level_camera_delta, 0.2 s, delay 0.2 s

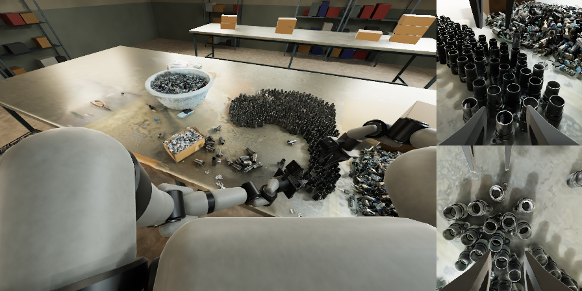R 418 477 375, -33 94 -9, -26 0 97, 27. L 333 528 332, 94 16 31, 32 -3 -95, 32. Base. Camera 610, 0 71 70, 100 0 0

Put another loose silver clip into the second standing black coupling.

R500500500500500500501 L481483497500500501501 B500500500
